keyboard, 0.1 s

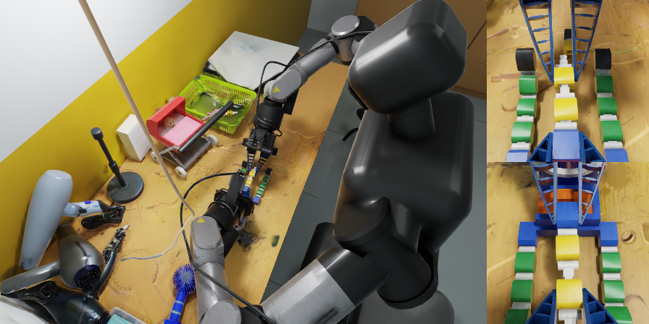R 34 814 560, -25 73 -63, -93 -1 37, 18. L 4 815 486, 36 44 82, 92 -1 -40, 18. Camera 866, 0 81 59, 100 0 0

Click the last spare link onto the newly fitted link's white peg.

R> s1 e1 x18 L> x18
